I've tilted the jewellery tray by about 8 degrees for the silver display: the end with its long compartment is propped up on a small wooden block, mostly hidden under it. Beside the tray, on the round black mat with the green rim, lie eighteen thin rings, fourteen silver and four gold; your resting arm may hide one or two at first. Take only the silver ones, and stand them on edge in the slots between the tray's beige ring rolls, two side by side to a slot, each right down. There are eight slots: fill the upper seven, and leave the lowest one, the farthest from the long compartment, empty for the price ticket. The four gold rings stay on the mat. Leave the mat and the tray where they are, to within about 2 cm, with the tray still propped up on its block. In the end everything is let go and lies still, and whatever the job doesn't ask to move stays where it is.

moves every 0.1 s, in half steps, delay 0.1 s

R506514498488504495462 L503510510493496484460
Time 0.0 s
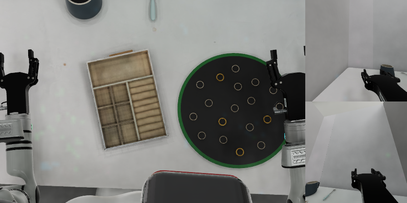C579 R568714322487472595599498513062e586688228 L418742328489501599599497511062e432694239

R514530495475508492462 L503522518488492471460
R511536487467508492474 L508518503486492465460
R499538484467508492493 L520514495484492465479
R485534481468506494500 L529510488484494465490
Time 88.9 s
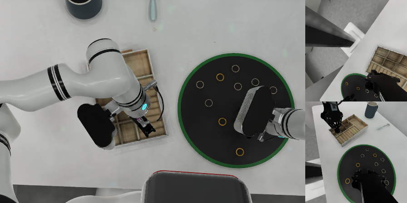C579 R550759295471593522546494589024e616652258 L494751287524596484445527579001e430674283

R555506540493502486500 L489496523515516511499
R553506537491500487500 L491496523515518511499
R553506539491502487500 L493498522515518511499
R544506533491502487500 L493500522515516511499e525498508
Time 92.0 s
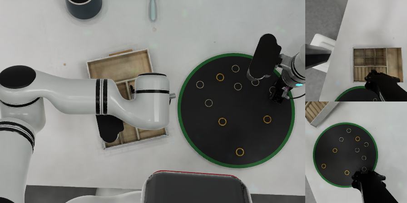C579 R573766311500600499543500590024e597649277 L489757300497599513478486597001e445671288

R502504500 L498506502
R502506502 L500506502
R502504502 L500504502
L500504502
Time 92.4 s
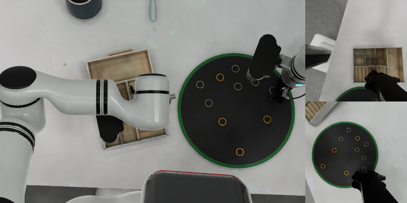C579 R574767311501600499543500590023e596650277 L489758300497599513478486597001e445672288

L500504502
L500504502
L500504502
L500504502
L500504502
L500504502
L500504502
L498504502
L500504502
L500504502
L500504502
L500498500
L500494500
L500494500
L498496502
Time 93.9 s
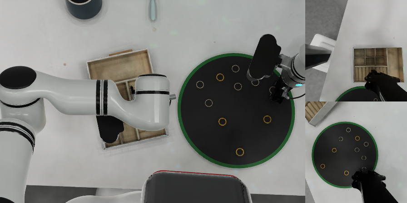C579 R574767311501600499543500590023e596650277 L489757300497599513478486597001e445672288

L498500504
L498502504
L500504502
L498506502
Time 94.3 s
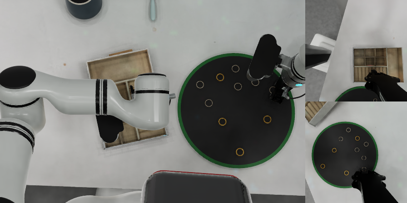C579 R574767311501600499543500590023e596650277 L489757300497599513478486597001e445671288

L500506502
L500504502
hold
hold
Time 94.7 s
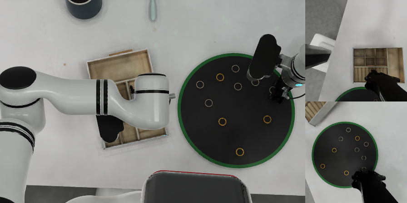C579 R574767311501600499543500590023e596650277 L489758301497599513478486597001e445672288

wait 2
R500502500500500500495 L500506502502500500506
R500502500500500500495 L498512502
R500504498500500500492 L498514500
R500504498500500500493 L500512500
